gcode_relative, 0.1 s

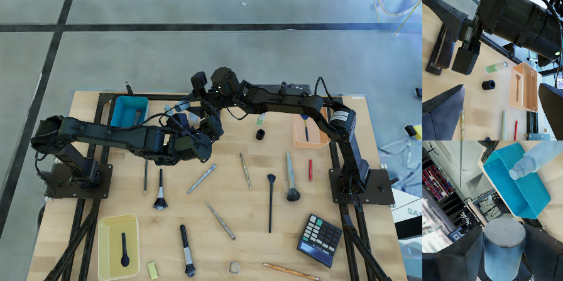R 224 121 196, 12 90 -42, -58 -27 -77, 33. L 97 44 259, 68 -48 -55, 8 -69 72, 62. Camera -297 22 1046, 41 1 -91, 2 -100 0

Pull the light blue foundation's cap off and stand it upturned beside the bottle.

T1 G91 G1 X-15.5 Y-25.5 Z3.3 A-1.6 B7.5 C0.1 S0.0
T2 G91 G1 X0.0 Y0.0 Z0.0 A0.0 B0.0 C0.0 S62.6
